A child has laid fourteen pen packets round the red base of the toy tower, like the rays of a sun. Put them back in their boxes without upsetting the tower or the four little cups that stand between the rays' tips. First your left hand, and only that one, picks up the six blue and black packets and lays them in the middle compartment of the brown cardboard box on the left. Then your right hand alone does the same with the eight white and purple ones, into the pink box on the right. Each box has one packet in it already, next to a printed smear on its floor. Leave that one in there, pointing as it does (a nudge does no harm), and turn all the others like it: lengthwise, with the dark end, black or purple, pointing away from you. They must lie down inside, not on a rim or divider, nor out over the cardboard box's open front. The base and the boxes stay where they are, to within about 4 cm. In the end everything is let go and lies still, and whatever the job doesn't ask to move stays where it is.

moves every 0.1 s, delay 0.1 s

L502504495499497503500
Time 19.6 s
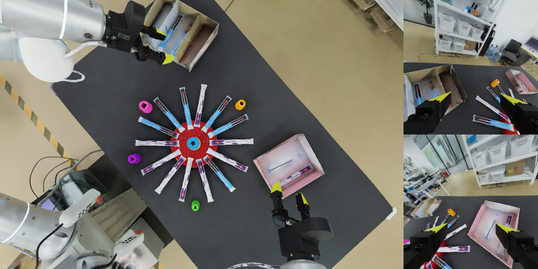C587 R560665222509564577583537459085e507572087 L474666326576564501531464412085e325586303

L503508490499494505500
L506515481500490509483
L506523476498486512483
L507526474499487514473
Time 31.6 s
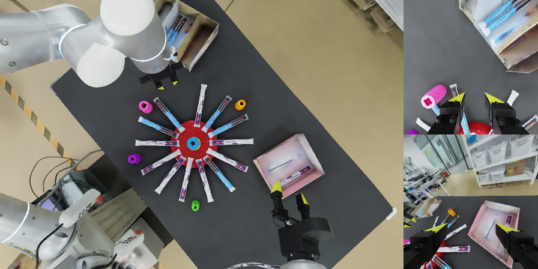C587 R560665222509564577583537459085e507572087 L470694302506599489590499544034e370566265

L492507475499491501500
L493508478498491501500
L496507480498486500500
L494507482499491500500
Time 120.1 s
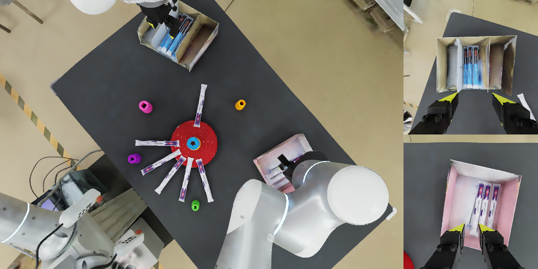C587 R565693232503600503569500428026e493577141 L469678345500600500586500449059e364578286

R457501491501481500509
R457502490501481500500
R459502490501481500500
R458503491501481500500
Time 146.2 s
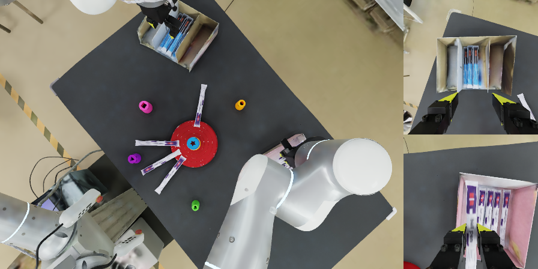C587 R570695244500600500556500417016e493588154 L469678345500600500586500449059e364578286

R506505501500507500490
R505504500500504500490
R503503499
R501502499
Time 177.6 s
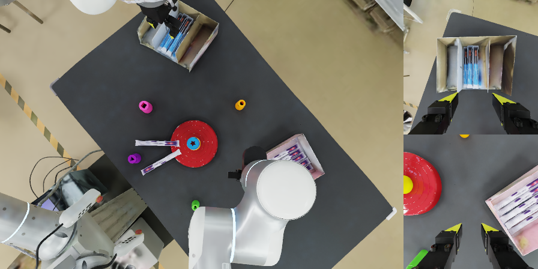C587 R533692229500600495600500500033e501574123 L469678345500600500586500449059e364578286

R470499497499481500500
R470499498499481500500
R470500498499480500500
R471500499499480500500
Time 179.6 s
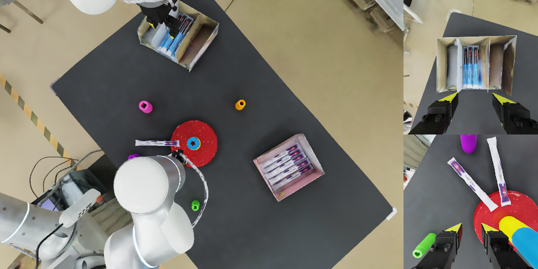C587 R481696234512599498515500599033e496572127 L469678345500600500586500449059e364578286

R470504504500480499500
R470505503500480499500
R472505503500482499500
R481504501499488500500
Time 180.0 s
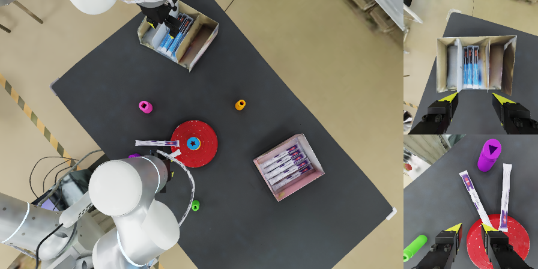C587 R471698236513599502488500599033e495572129 L469678345500600500586500449059e364578286

R485505501499488500500
R486504503500487499500
R486505502500489499500
R488506500500488500500
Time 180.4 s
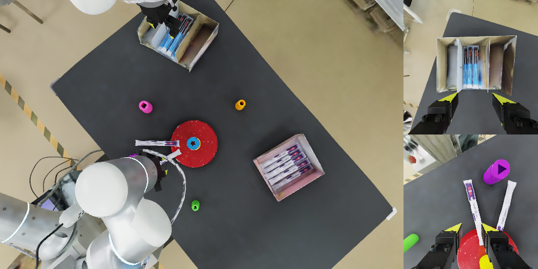C587 R466699237514599504472500596033e495573131 L469678345500600500586500449059e364578286

R491505500500488500500
R493505499500490500500
R494504499500492500500
R494504499500493500500
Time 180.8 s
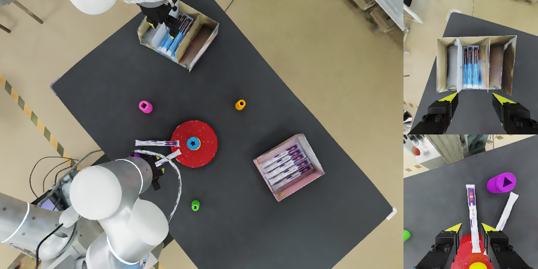C587 R463700238513599506457500590033e496574132 L469678345500600500586500449059e364578286

R494505500500494499500
R494505500500494499500
R496504499500496500500
R498502499
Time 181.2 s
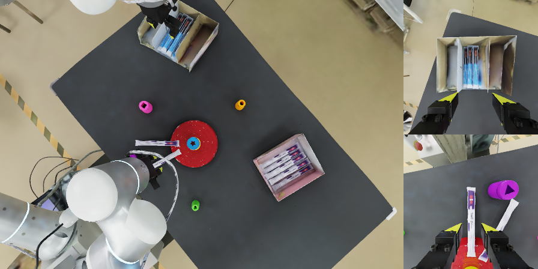C587 R461701238513599508451500587033e496574133 L469678345500600500586500449059e364578286

hold
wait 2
Re512509498
Re523519496
Re529526496
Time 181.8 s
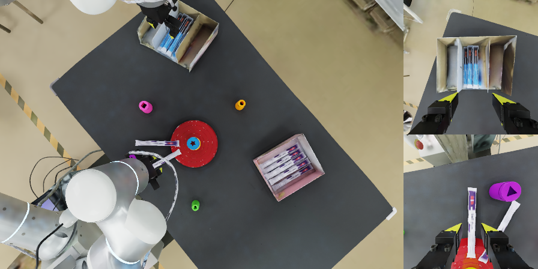C587 R461702238514599507450501587034e499577132 L469678345500600500586500449059e364578286

Re529529496
Re525525496
hold
R502499501
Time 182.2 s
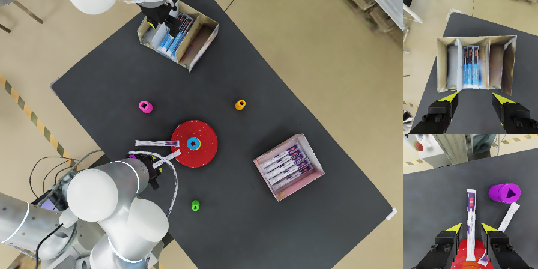C587 R460702238512599507450499587034e506583131 L469678345500600500586500449059e364578286

R503499500
R502499500
hold
hold
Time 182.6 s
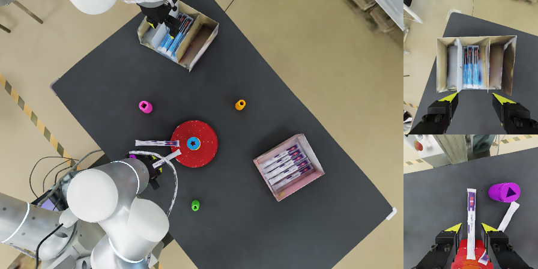C587 R460701238513599508450500587034e507585131 L469678345500600500586500449059e364578286

hold
hold
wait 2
R503508501
R505516502
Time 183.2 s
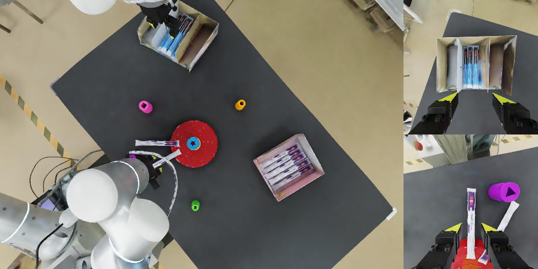C587 R460702238513599508450499587034e508586131 L469678345500600500586500449059e364578286

R506524501
R507526500499501499500
R505518499
R503513499
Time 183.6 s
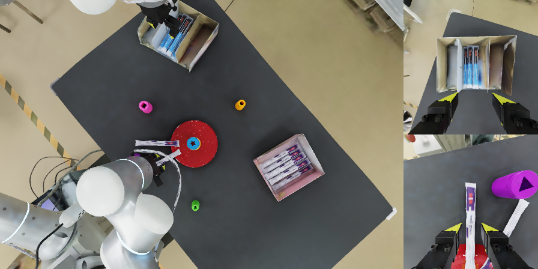C587 R463709239514599508451500587034e509589134 L469678345500600500586500449059e364578286

R501509500
R501507500499500501493
R501505499499500501493
R501502500500501500468
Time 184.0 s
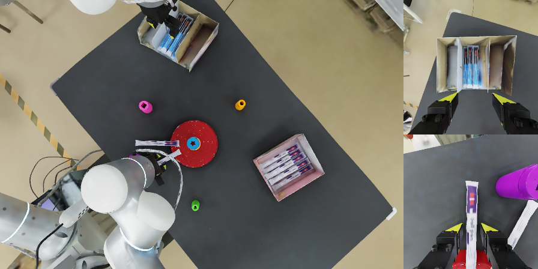C587 R463712239514599507451500587028e509590135 L469678345500600500586500449059e364578286

R500501500500501500472
R500498500500500500484
R500496499500500500484
R500485500500500500484
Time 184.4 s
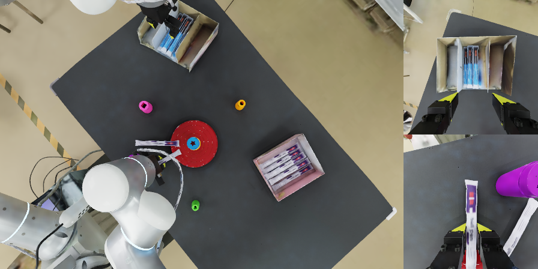C587 R463712239514599507451500587016e509590135 L469678345500600500586500449059e364578286

R500475500
R499478503
R499487504
R500497501
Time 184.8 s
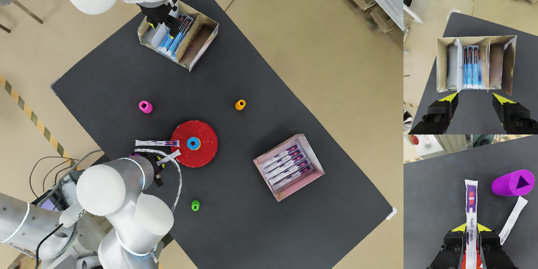C587 R463705239513599507451500587016e509588133 L469678345500600500586500449059e364578286

hold
hold
R500480499
R500460499
R499447505502503500490
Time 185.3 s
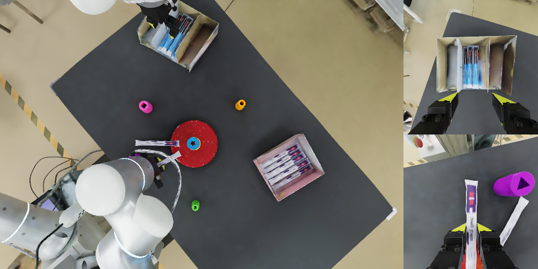C587 R463701237514599505451503587016e508585131 L469678345500600500586500449059e364578286

R498447507503508500490
R499454506502514500490
R500459505501517500490
R505463506502518501490
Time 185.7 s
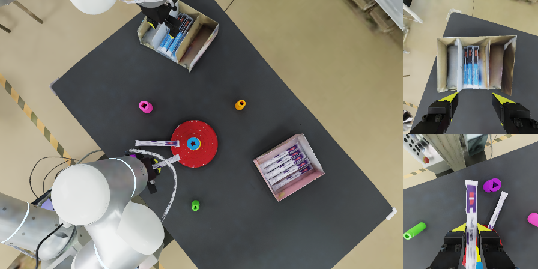C587 R463684237514599502468502595016e504579126 L469678345500600500586500449059e364578286

R509465506502519501490
R520473504501519501490
R526480505501519500490
R532489504501520500490
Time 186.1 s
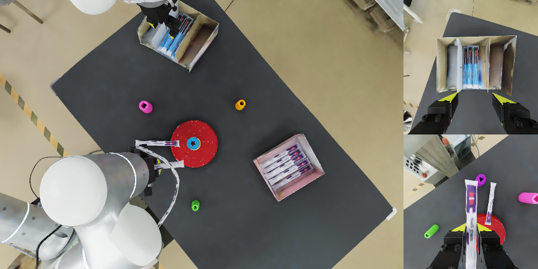C587 R469674238513599500495501600016e502576123 L469678345500600500586500449059e364578286

R534495503501520501490
R535498501501520501490
R536499500500520501490
R536500500500520501490
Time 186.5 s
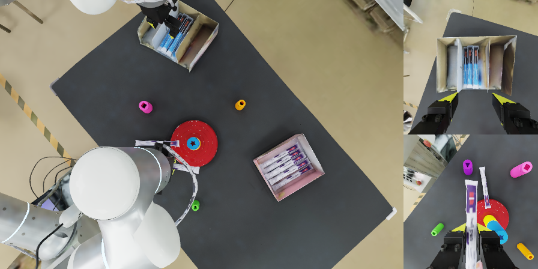C587 R481673239511599497522500597016e503575121 L469678345500600500586500449059e364578286

R536500502501521501490
R536501501500521501490
R537501500500520501490
R537500501501520501490
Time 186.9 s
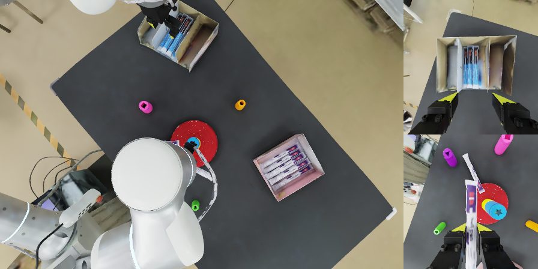C587 R493673239509599495549500587016e504576121 L469678345500600500586500449059e364578286

R536500500501520501490
R536501500500521501490
R536501500500521501490
R537501501501520500490
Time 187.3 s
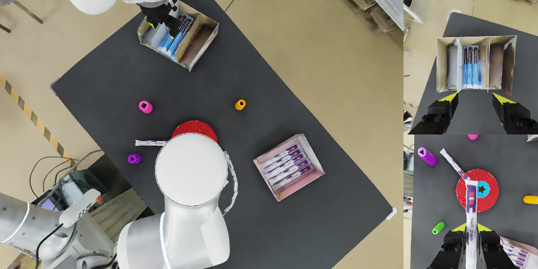C587 R506673239506600493572501570016e505576120 L469678345500600500586500449059e364578286

R536503500501520500490
R535505500501520501490
R535506500501520501490
R535509500501520500490
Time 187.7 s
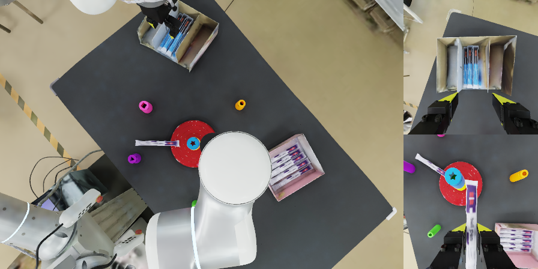C587 R518673239503600494588500547016e506578121 L469678345500600500586500449059e364578286

R534511500501520500490
R533513500500520501490
R534514500500520501490
R534514500501520500490
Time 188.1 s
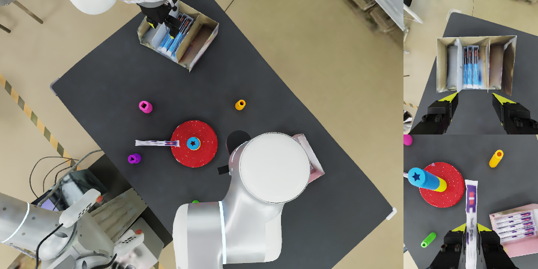C587 R530677239501600494598500520016e507580123 L469678345500600500586500449059e364578286

R533514499501520500490
R533514499500520500490
R533514500501520500490
R533514500501520500490
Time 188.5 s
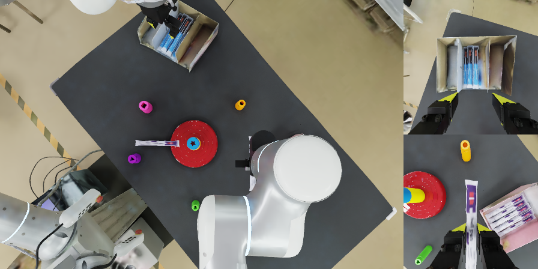C587 R542681240499600496600500492016e509583125 L469678345500600500586500449059e364578286

R533515498500520500490
R534515499501520500490
R533515500501520499490
R533515499500520499490
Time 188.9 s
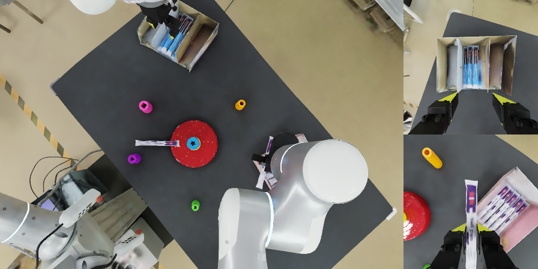C587 R554686240499600498593501464016e510586128 L469678345500600500586500449059e364578286

R533515499500519500490
R532514500501519500490
R530513499501519499490
R520510499500512499490
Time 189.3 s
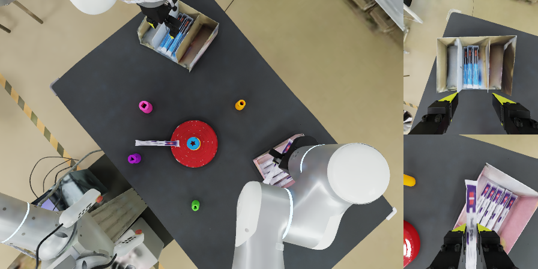C587 R565690240498600499580501440016e511590132 L469678345500600500586500449059e364578286

R515510499500511499490
R513510500500513499490
R512510499500512500490
R511509499500512500490
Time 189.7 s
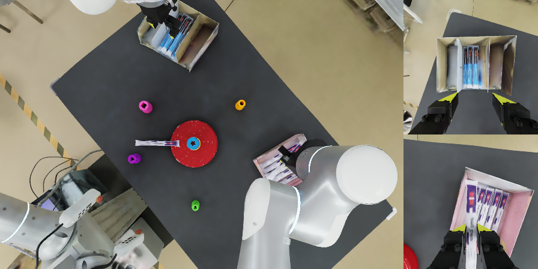C587 R569693240499600500569500428016e512592134 L469678345500600500586500449059e364578286

R509507499500512499490
R508506499500510499490
R505506499500508500490
R505505501500507500490
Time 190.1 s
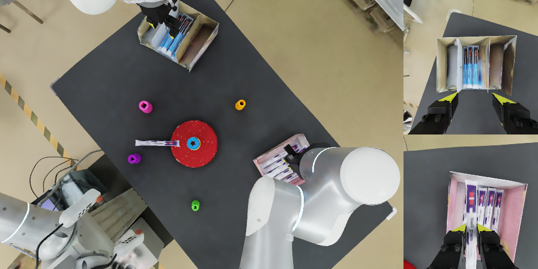C587 R572695239500600500558500418016e512593135 L469678345500600500586500449059e364578286

R506505501500506499490
R506506500500506499490
R504505499500504500490
R502503500
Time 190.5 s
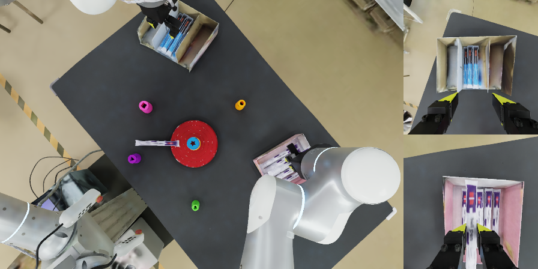C587 R574696240500600500552500414016e512594136 L469678345500600500586500449059e364578286

R501502500
R500502499
R500502499
R500502499
R501502499
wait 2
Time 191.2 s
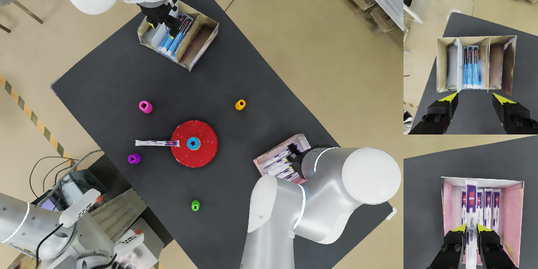C587 R574696239500600501551500414016e512594136 L469678345500600500586500449059e364578286

hold
hold
R499504500
R499508499
R499518498
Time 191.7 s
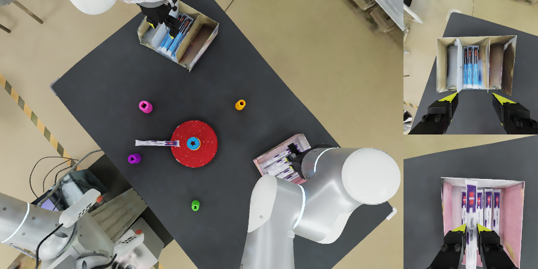C587 R574697240500600501551501414016e512595137 L469678345500600500586500449059e364578286

R499525497
R499527497
R499526497
R499518498
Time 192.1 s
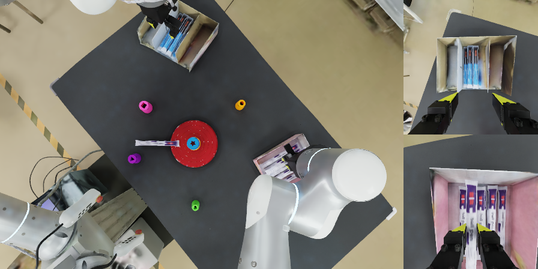C587 R574706240500600501551501414016e513597137 L469678345500600500586500449059e364578286

R499513498
R500506499500500500514
R500503500500500500507
R501499500500500500505
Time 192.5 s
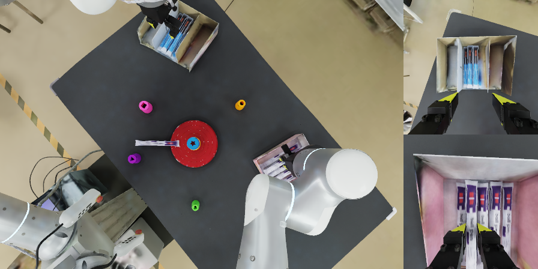C587 R574709239500600501551501414024e513598138 L469678345500600500586500449059e364578286

R500496500
R501488500
R500480500
R501469503
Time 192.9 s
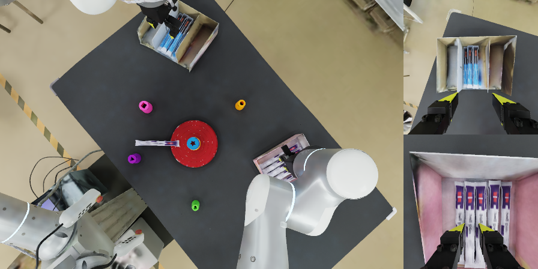C587 R574707238499600500551500414023e513597137 L469678345500600500586500449059e364578286

R501463504
R490456506501501499500
R477452507
R469455509502501499500
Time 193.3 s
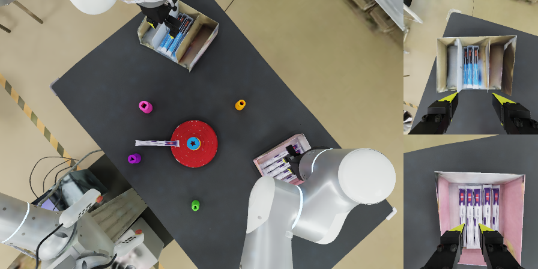C587 R571694239500600499549500413023e511591135 L469678345500600500586500449059e364578286

R467460509502502498500
R468467505501503498508
R469470505501503499508
R469474505501502499509
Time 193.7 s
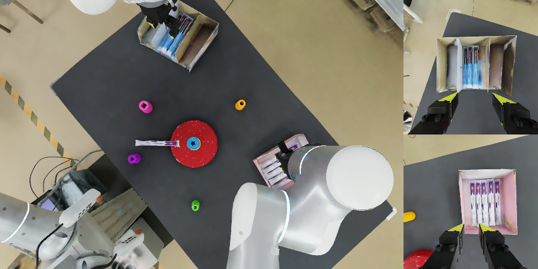C587 R559681241502600501544500410030e506582131 L469678345500600500586500449059e364578286

R467477505501503499505
R462484506501503498500
R460488507501502498500
R459494505500501499500
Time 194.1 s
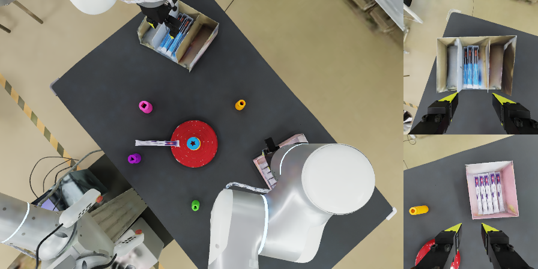C587 R546676243504600502538501407034e501576128 L469678345500600500586500449059e364578286

R460496505500502499500
R460497505500502498500
R460497505500502498500
R459497505500502499500
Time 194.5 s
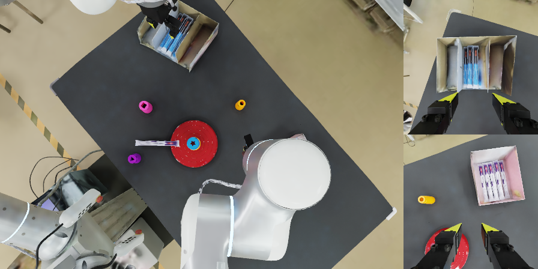C587 R532675245505600502532501405034e497572128 L469678345500600500586500449059e364578286

R460497506500502499500
R460497506500502498500
R459498506500502498500
R458499506500502498500
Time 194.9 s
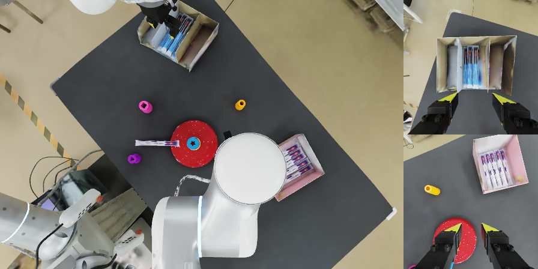C587 R518675247507600502527500404034e492569128 L469678345500600500586500449059e364578286

R459499506500502499500
R459499506500502499500
R459499506500502498500
R458499506500502498500
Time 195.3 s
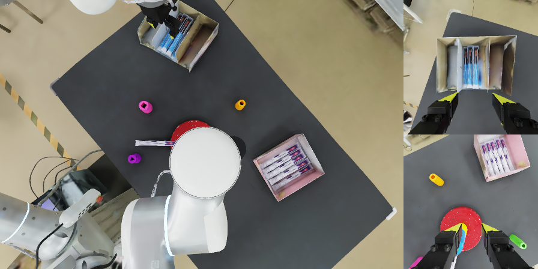C587 R504674249509600502521500402034e487566130 L469678345500600500586500449059e364578286

R457499506500502498500
R458499506500502499500
R458499506500502499500
R459500506500502498500
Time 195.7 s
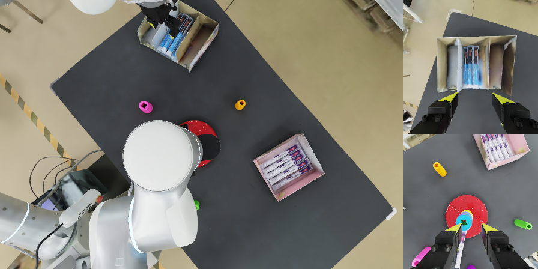C587 R489675251510599502515500401034e480564133 L469678345500600500586500449059e364578286

R459501506500502498500
R459505506500502498500
R460509506500502498500
R464517504500502499500
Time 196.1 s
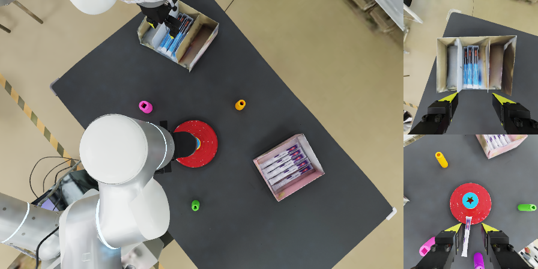C587 R475676254513599502509501400034e473563137 L469678345500600500586500449059e364578286

R468524503499502499500
R474531500499503498500
R476534501499503498500
R486523498
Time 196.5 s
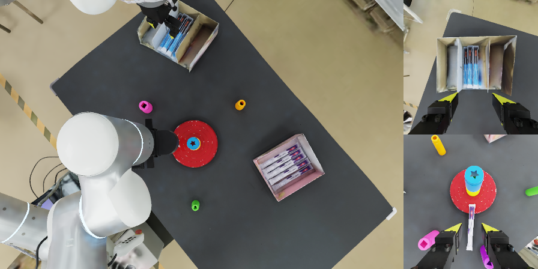C587 R464686256514599502504502400034e468564143 L469678345500600500586500449059e364578286

R490520499498501498500
R490518502500502499500
R491516501
R493515499499501499500
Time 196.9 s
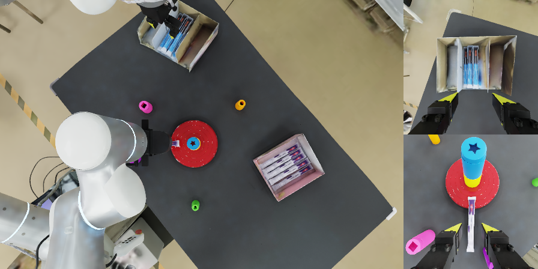C587 R460693256515599501502500400034e464565148 L469678345500600500586500449059e364578286

R494514500
R494512501500501499500
R495510500
R496508500
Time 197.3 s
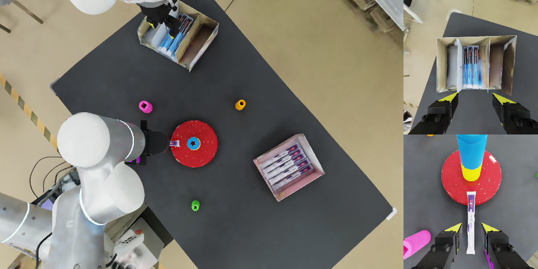C587 R458698256515599500499501400034e463567151 L469678345500600500586500449059e364578286

R497507500
R498506500
R498506500
R498506500
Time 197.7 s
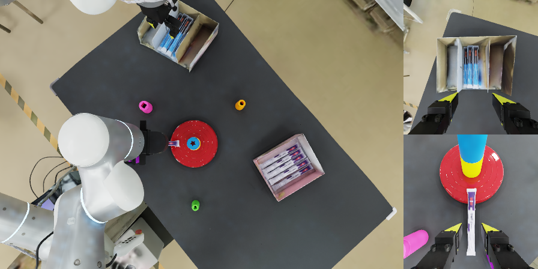C587 R457700256515599500499501400034e462568152 L469678345500600500586500449059e364578286

R498506500
R498504499
R499502499
hold
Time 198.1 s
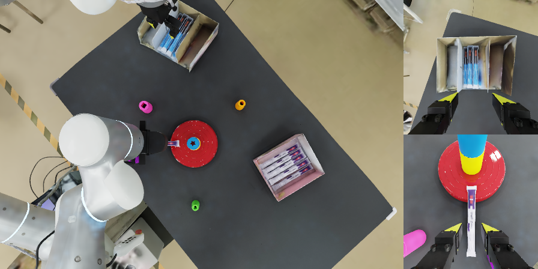C587 R457702256515599500499500400034e461568153 L469678345500600500586500449059e364578286

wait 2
R501507501
R503515501
R504523499
R506526497
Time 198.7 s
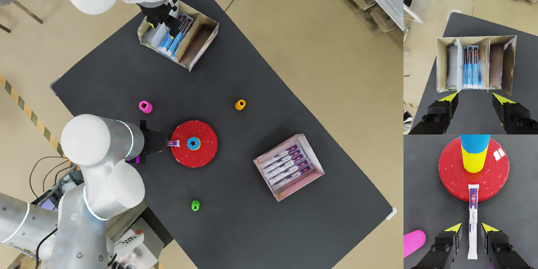C587 R457705257516599501500501400034e461570155 L469678345500600500586500449059e364578286

R505521497
R504515497
R502508499499500499492
R501504499499500499492
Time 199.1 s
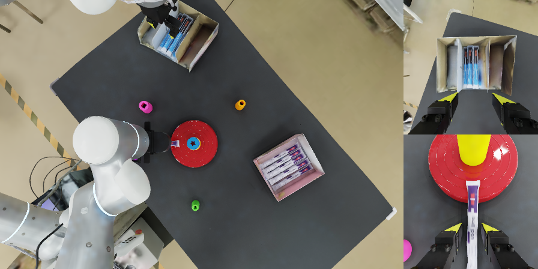C587 R458712256516599500500500400032e460572158 L469678345500600500586500449059e364578286

R500501500500500500468
R500499501500500500472
R500496501500500500484
R500494501500500500484
